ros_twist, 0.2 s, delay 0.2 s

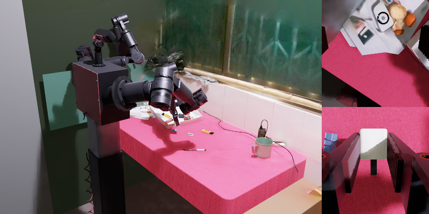R 426 -39 92, 27 -10 -96, -38 -92 -1, 26. L 377 467 358, 30 3 -95, 62 -76 17, 86. Camera -724 -1443 861, 55 76 -34, 81 -59 0

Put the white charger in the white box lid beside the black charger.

right_twist: {linear: {x: 0.099, y: 0.171, z: -0.028}, angular: {x: 0.21, y: 0.03, z: 0.78}}
right_gripper: {position: 0.021}
left_twist: {linear: {x: 0.000, y: 0.000, z: 0.000}, angular: {x: 0.00, y: 0.00, z: 0.00}}
left_gripper: {position: 0.086}
